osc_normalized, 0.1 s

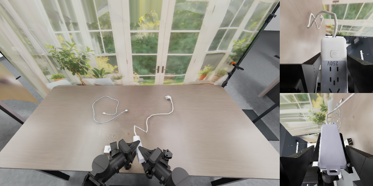R 263 -5 145, 64 77 -7, -12 1 -99, 72. L 297 9 137, 68 -73 -10, 11 -4 99, 46. Camera 92 -4 693, 72 2 -70, 4 -100 1

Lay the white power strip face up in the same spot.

[-0.003, -0.028, 0.002, -0.004, -0.005, -0.019, -0.68, 0.004, 0.000, -0.006, 0.010, -0.007, -0.001, 0.22]
